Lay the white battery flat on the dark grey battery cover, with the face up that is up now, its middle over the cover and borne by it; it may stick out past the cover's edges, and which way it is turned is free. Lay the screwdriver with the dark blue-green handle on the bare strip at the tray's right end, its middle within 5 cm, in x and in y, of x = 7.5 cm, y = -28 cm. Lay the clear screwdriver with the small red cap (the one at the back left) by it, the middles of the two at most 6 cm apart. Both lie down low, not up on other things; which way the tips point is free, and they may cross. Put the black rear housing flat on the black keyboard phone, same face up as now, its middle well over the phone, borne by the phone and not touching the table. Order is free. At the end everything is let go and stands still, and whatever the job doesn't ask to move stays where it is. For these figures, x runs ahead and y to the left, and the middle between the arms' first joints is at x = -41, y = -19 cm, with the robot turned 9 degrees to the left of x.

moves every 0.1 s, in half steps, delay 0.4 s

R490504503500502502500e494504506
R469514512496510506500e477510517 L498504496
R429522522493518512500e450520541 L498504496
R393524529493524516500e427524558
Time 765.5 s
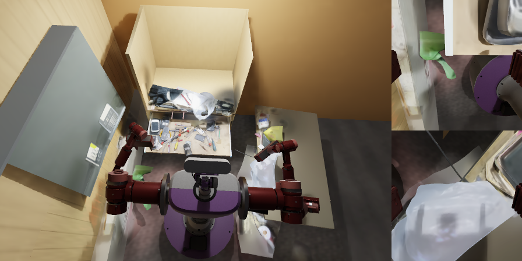C561 R615826387499595530579482559092e648809300 L413826394501600499600499496092e379806333

R364522533491526516500e409522569
R342514534491528514500e396516581
R329500533493528512500e386506586
R327488527494524508500e384496582
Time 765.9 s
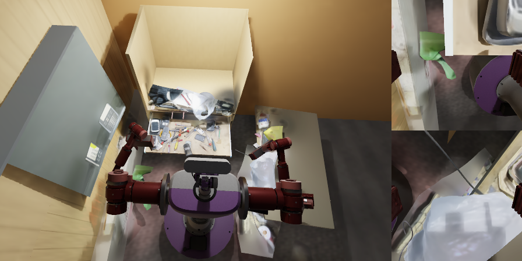C561 R604828391496596528585489552092e640811307 L413826394501600500600499496092e379806333

R335480518496522504500e388486578
R352474512500520500500e397480567
R376474506502518498500e413478553
R408476503504514498500e434480537
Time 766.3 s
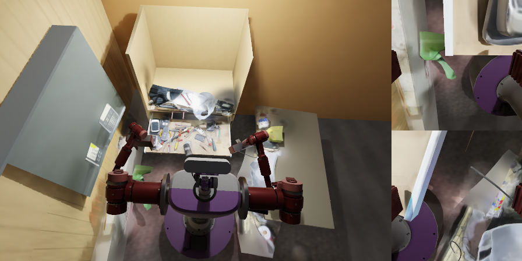C561 R570830397492597524594500534092e619814323 L413826394501600500600499496092e379806333

R450486501502508500500e463488520
R482498501e486496505
R500506500
R504506500
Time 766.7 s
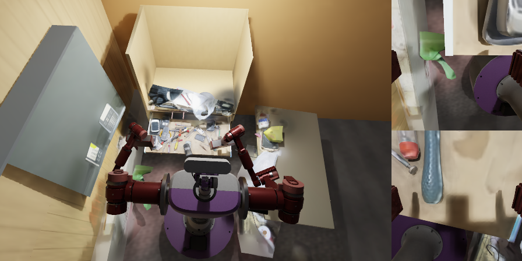C561 R543825399494597525598500521092e600810335 L413826394501600500600499496092e379806333

R502506502
R502506502
R502504500
R502504500
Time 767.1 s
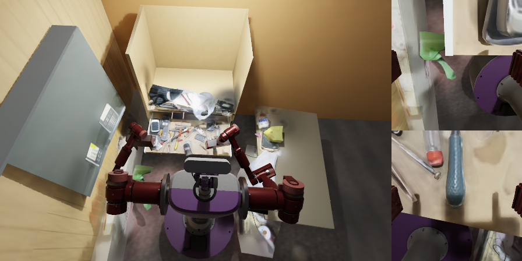C561 R537823399495596526598500518092e595809338 L413826394501600500600499496092e379806333

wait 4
R498512502500500500460
R498524502500502500460
R498528502500502500463
R498520502500500500477
R498520502500500500491
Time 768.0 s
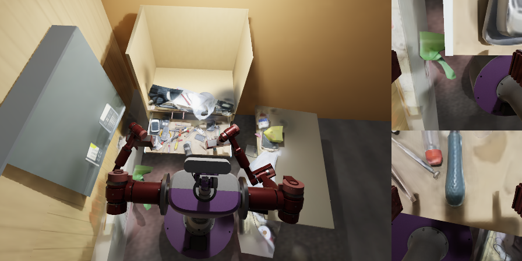C561 R537823399495596526598500518082e595809338 L413826394501600500600499496092e379806333

R498524502
R500520502
R500518502
R500520502
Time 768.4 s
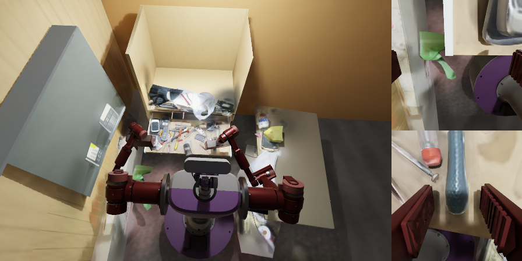C561 R536828400495596526599501517037e596810335 L413826394501600500600499496092e379806333

R500516502
R500510502
R500504500500500500475
R500502500500500500475
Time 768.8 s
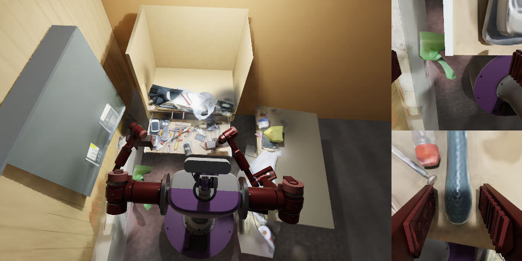C561 R536831400495596526599501517035e597811334 L413826394501600500600499496092e379806333

R500500500500500498484
R500500500500500500484
R500500500500500500484
R500488500
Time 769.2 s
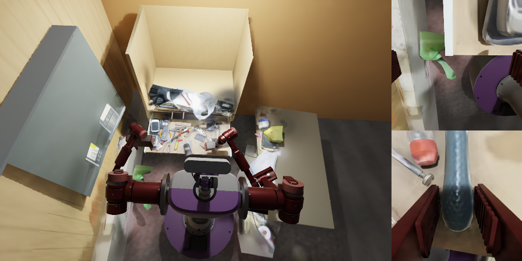C561 R536834400495596526599501517027e598812333 L413826394501600500600499496092e379806333

R500476500
R500484500
R498484500
R500476500
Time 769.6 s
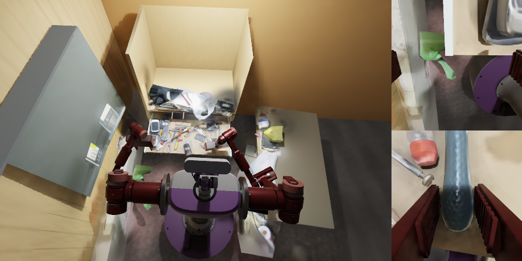C561 R536834400496596526599500517027e597811333 L413826394501600500600499496092e379806333

R500470500
R500470502
R498470502
R500472500
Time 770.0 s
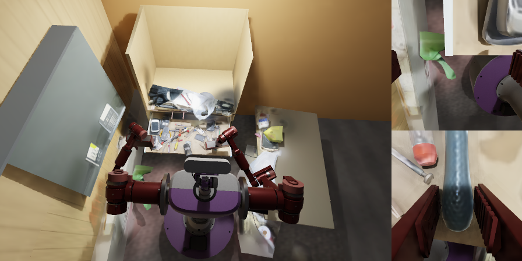C561 R536830400496597525599499516027e596810335 L413826394501600500600499496092e379806333

R500472496
R500470496
R500470498
R500482498
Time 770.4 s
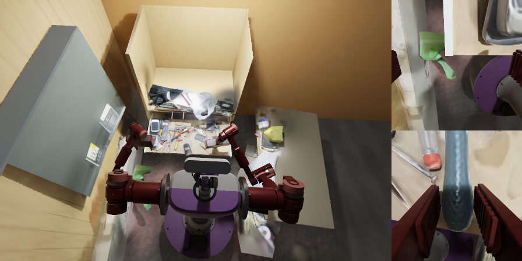C561 R536824400496597525599499516027e595808338 L413826394501600500600499496092e379806333

R500494500
hold
hold
hold
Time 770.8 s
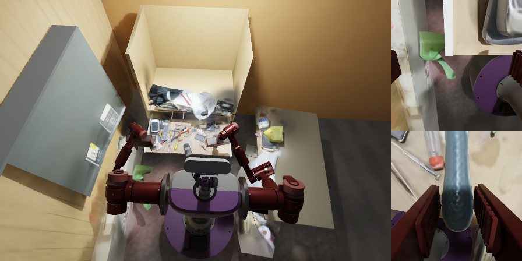C561 R536819400496597526599499517027e593807341 L413826394501600500600499496092e379806333

R524514501500508500490e530506496
R580540496500524500490e591514487
R622560488500532500490e639514475
R603550485500526498490e617508474
R550524491500512498490e553502487
R510504497
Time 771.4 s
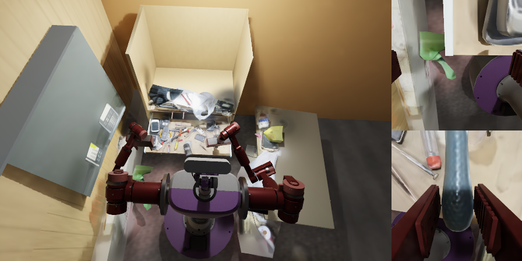C561 R540820399497597526599500511027e597807341 L413826394501600500600499496092e379806333

hold
hold
hold
R500512500
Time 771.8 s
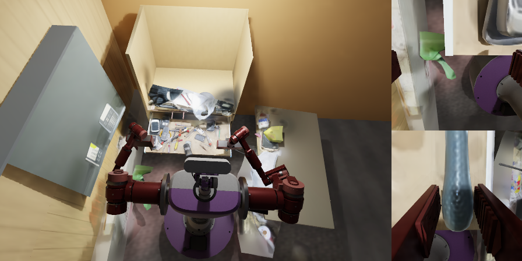C561 R556828398501597526600500496027e616809337 L413826394501600500600499496092e379806333

R500524500
R500524500
R502520500
R500518500
R500514500
R500510500
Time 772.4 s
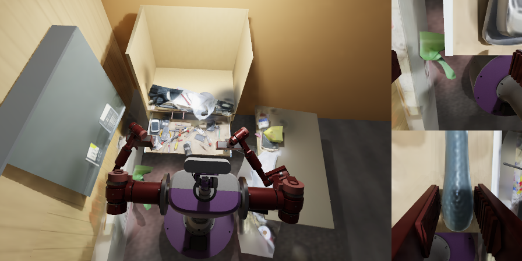C561 R556830397501596526600500497027e616809336 L413826394501600500600499496092e379806333

R502504500500500500514
R502500500500500500507
hold
hold
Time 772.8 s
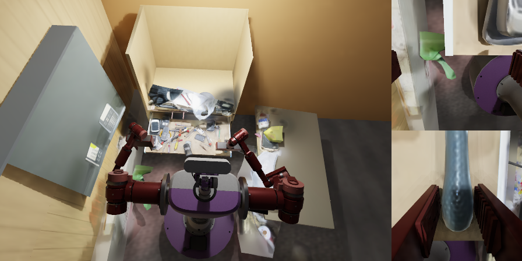C561 R556833397501596526600500497027e617810334 L413826394501600500600499496092e379806333

hold
hold
hold
R500488500
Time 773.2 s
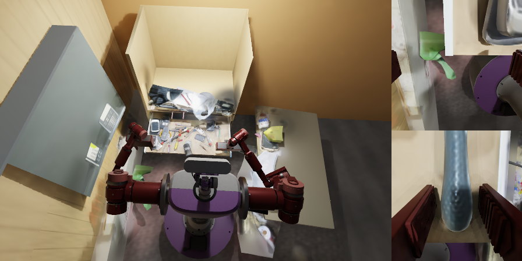C561 R556834397501596526600500497034e617810334 L413826394501600500600499496092e379806333

R500476500
R500476502
R498476502500500500510
R498472500500500500510e501486524
R500470500e503486526
R500470500
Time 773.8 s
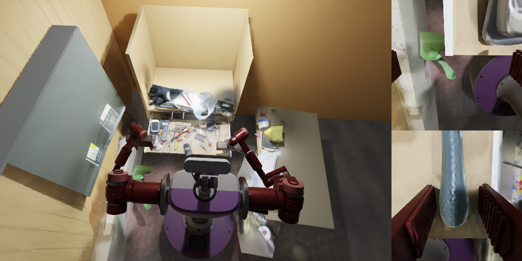C561 R556832397501597526600500496034e617809335 L413826394501600500600499496092e379806333

R500472500
R500484502
R498482502
R500474500
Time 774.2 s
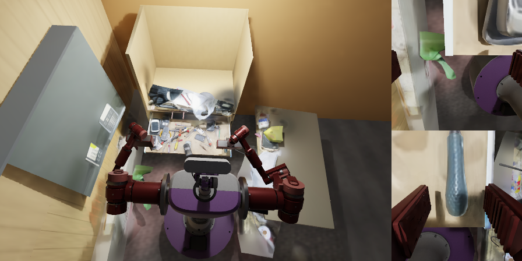C561 R556827397501597526600500497043e617807339 L413826394501600500600499496092e379806333

R500470500e503482526
R500480500e509484522
R500492502
hold
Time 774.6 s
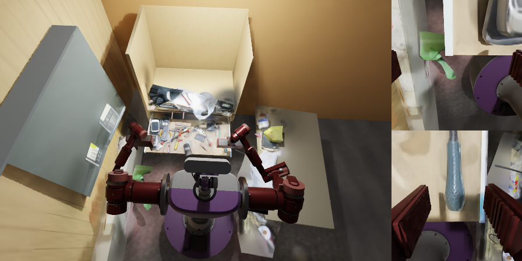C561 R556822397501597526600499496043e616806342 L413826394501600500600499496092e379806333

hold
hold
R492502506500494500500e498498502
R471506523502484504500e496496506
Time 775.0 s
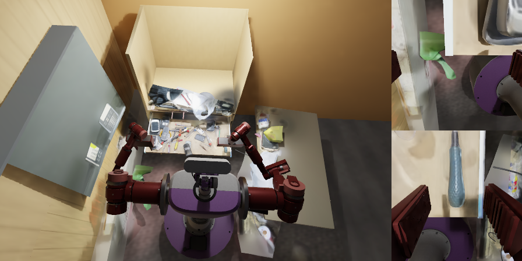C561 R556818398501597526600500497043e616803345 L413826394501600500600499496092e379806333

R444512547506470508500e493494510
R423518564510458507500e489492513
R408520575514452509500e485490517
R398520581517448511500e485488519
R396520583519448511500e483488521
R402518583522452509500e483488519
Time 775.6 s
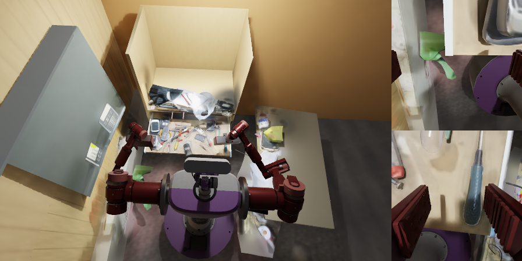C561 R548820405493595529599503514043e615803347 L413826394501600500600499496092e379806333

R416514574522460509500e485488517
R431510564520468507500e489490515
R448506549518476505500e491492512
R469502530512486503500e494496506
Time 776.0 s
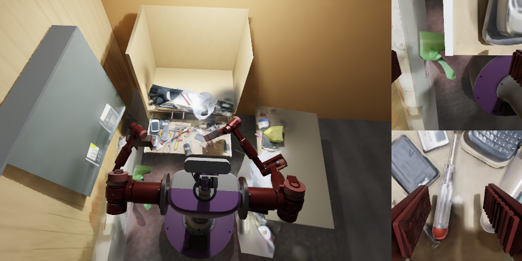C561 R527824422474590535586505551043e612800350 L413826394501600500600499496092e379806333

R491502510504494500500e496498502
hold
hold
hold
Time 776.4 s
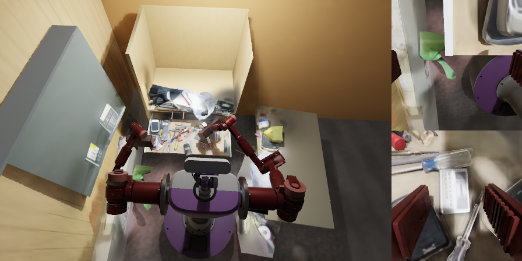C561 R514826433462584540573500568043e610799353 L413826394501600500600499496092e379806333

hold
R494508504
R488518509
R484520509
R486520507
R490514507
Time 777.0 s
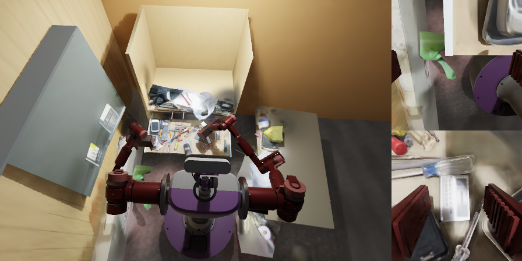C561 R513826435461583541571499570043e609798353 L413826394501600500600499496092e379806333

R496512504
R498514502
R498512500
R498508500
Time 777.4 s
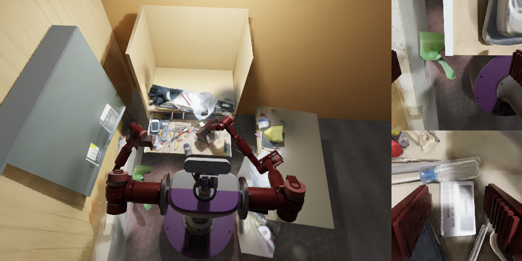C561 R510830436461583540571499570043e607799353 L413826394501600500600499496092e379806333

R500506500
R500506500e494506492
R500504500500498500476e492506492
R500502500498498500477
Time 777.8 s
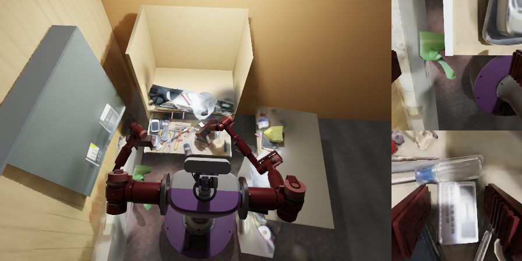C561 R509832437461583540571499570043e607799353 L413826394501600500600499496092e379806333

R500500500500500500488
R500500500500500500488
R500500500500500500488
R504498496
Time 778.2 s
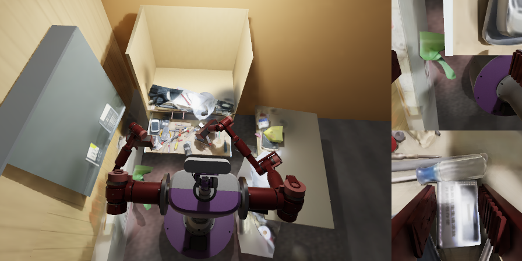C561 R509833437461583540571499571033e606800352 L413826394501600500600499496092e379806333

R508492494
R510484492
R509478490
R509474490
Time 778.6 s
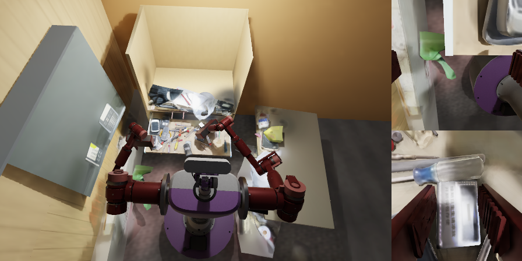C561 R509833437461583540571499571033e606800352 L413826394501600500600499496092e379806333

R508478492
R504488496
hold
hold
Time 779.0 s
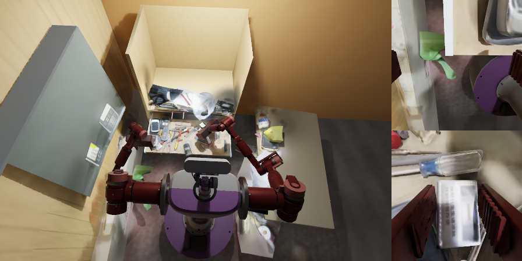C561 R511830435461583540571499571033e607800352 L413826394501600500600499496092e379806333

hold
R495500488500488500490
R491500476500476500490
R493500478500478500490
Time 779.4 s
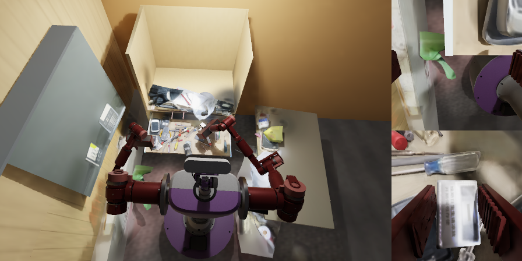C561 R512828434461583540571499571033e608800352 L413826394501600500600499496092e379806333

R493502478500478500490
R491504474500474500490
R491504474498474500490
R491506474498474500490
R493508474500474500490
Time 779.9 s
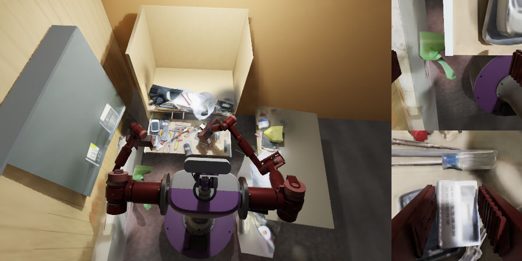C561 R510828430456583534560499580033e610799352 L413826394501600500600499496092e379806333

R495508482500482500490
R497510490500490500490
R496512492500492502490
R498512494
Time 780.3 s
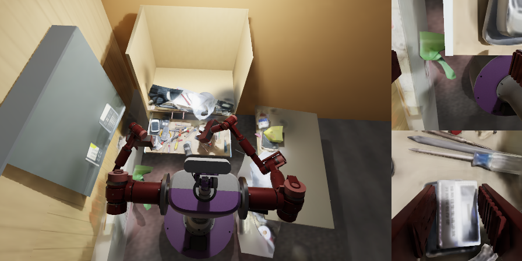C561 R508828424450583524542499591033e612799352 L413826394501600500600499496092e379806333

R500510498
R500504500500500500514
R500502500500500498510
hold
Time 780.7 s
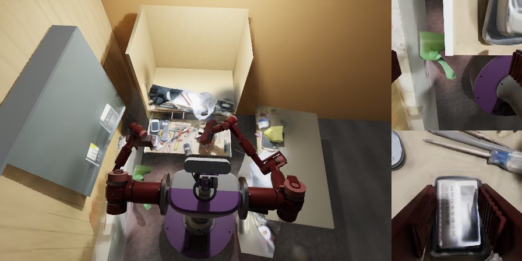C561 R507830422448583520535499594033e613799352 L413826394501600500600499496092e379806333

hold
hold
hold
hold
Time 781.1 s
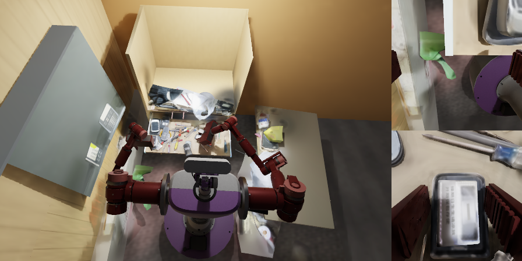C561 R507832422448583520534499594043e613799352 L413826394501600500600499496092e379806333

R500490500
R500480500
R502474500500500502532e494500500
R506472498500500502532e496500500
R506474496500500500512
R506472498
R506470500
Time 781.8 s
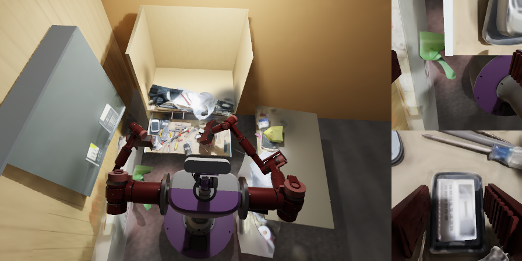C561 R508831422448583519534499594043e613799353 L413826394501600500600499496092e379806333

R506478500
R508478498
R508476498
R508474498e492500500
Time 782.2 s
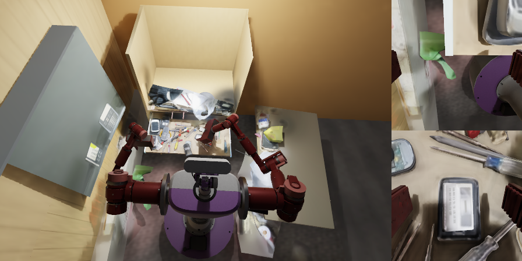C561 R509824421448583519534500594075e612798353 L413826394501600500600499496092e379806333

R506486498e492504496
R500498498
R500500500
hold
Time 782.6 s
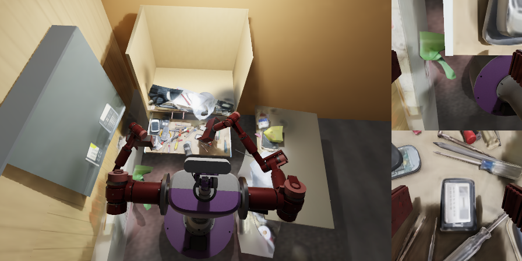C561 R510820421448583519534499594075e613797355 L413826394501600500600499496092e379806333

hold
R518498495498502500500e510504493
R567494485494508502500e535516472
R635490467488518501500e567530443
R694492446486526497500e594536417
R733492426488530493500e613532396
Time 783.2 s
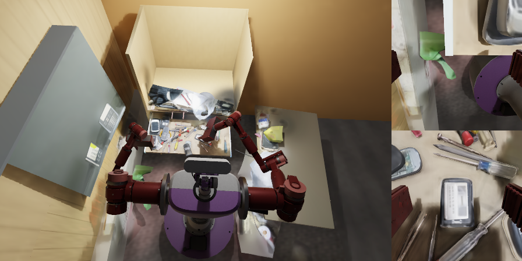C561 R511817421448583519535500594075e614798353 L413826394501600500600499496092e379806333

R749492405489530485500e618520382
R739490390491530478500e612504384
R709488389493528474500e601492393
R659490406495520474500e578484416
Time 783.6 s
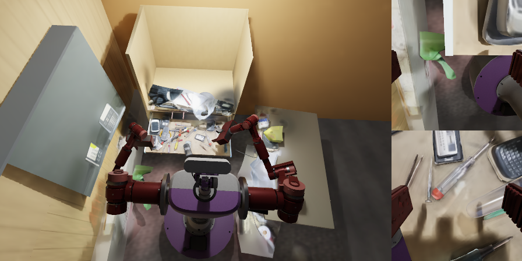C561 R542815412451585520547506588075e627803341 L413826394501600500600499496092e379806333

R597492439497512484500e547488448
R537496476500504494500e519496477
R508500494
hold
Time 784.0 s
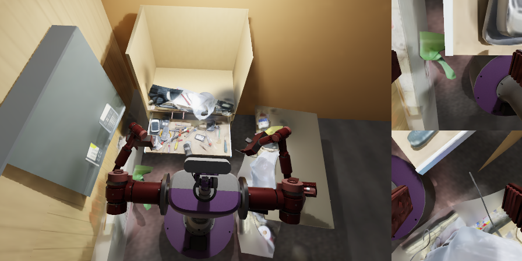C561 R589812390470592523565502576075e649804319 L413826394501600500600499496092e379806333

hold
hold
L535480518512510493500e510500509
L611426548539534478500e531502528
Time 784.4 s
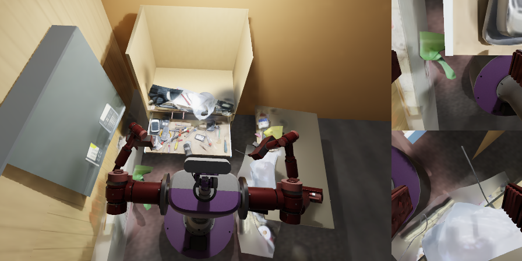C561 R597812385475594523568500574075e654803314 L413826394501600500600499496092e379806333

L665376560558550467500e548500542
L636388539549540473500e540500536
L561446513521518489500e519498517
L512488501
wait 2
